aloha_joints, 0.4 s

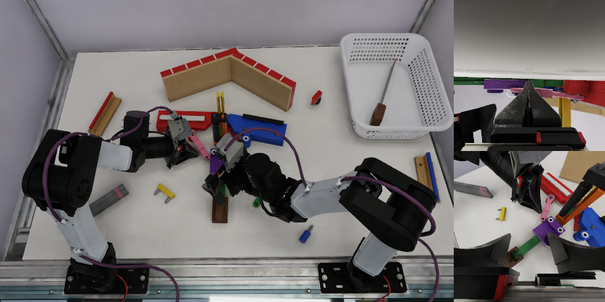R joints 54 94 32 43 0 2, 249 42 71, 55 77 -32, 81 -59 -3, 89. L joints -13 105 40 23 53 33, 336 104 22, 27 -88 -39, 95 30 -3, 0. Camera -177 -14 929, 50 3 -87, 0 -100 -3
[-0.219, 1.840, 0.705, 0.408, 0.926, 0.580, 0.00, 0.939, 1.648, 0.566, 0.751, -0.006, 0.032, 1.00]

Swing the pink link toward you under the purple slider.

[-0.232, 1.848, 0.735, 0.441, 0.902, 0.555, 0.00, 0.939, 1.648, 0.566, 0.751, -0.006, 0.032, 1.00]
